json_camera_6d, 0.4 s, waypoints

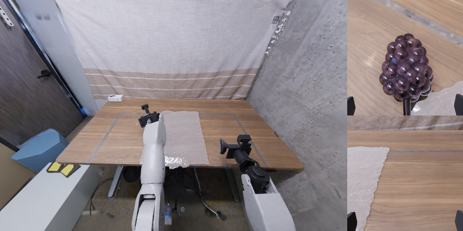R 303 138 595, -1 -46 89, 100 1 2, 89. L -199 28 821, -46 4 89, 81 -38 44, 89. Base. Camera 639, 0 -77 -64
{"right": {"position": [0.303, 0.138, 0.595], "rotation": [0.014, -0.888, -0.459, 1.000, 0.008, 0.016], "gripper": 0.089}, "left": {"position": [-0.199, 0.028, 0.821], "rotation": [-0.358, -0.922, -0.146, 0.811, -0.385, 0.441], "gripper": 0.089}, "base": [0.000, 0.000, 0.000]}

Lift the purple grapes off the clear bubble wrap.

{"right": {"position": [0.303, 0.138, 0.595], "rotation": [0.014, -0.888, -0.459, 1.000, 0.008, 0.016], "gripper": 0.089}, "left": {"position": [-0.221, 0.044, 0.879], "rotation": [-0.357, -0.926, -0.122, 0.813, -0.372, 0.448], "gripper": 0.089}, "base": [0.000, 0.000, 0.000]}
